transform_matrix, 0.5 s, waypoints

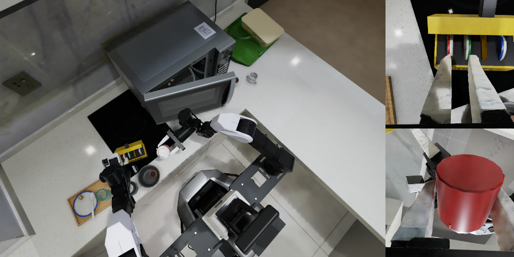R 391 38 114, 0 99 -17, -97 -4 -25, 56. L 477 202 98, 71 -28 -64, -37 -93 0, 18. Camera 164 69 926, 26 -23 -94, -66 -75 0
right matrix: 0.252 -0.968 -0.001 0.391 -0.164 -0.044 0.985 0.038 -0.954 -0.248 -0.170 0.114; gripper: 0.056
left matrix: 0.596 -0.366 0.715 0.477 -0.233 -0.931 -0.283 0.202 0.769 0.002 -0.639 0.098; gripper: 0.018

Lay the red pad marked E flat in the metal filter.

right matrix: 0.253 -0.967 -0.001 0.391 -0.164 -0.044 0.986 0.038 -0.953 -0.249 -0.169 0.114; gripper: 0.016
left matrix: 0.526 -0.363 0.769 0.476 -0.203 -0.932 -0.302 0.213 0.826 0.002 -0.563 0.080; gripper: 0.017
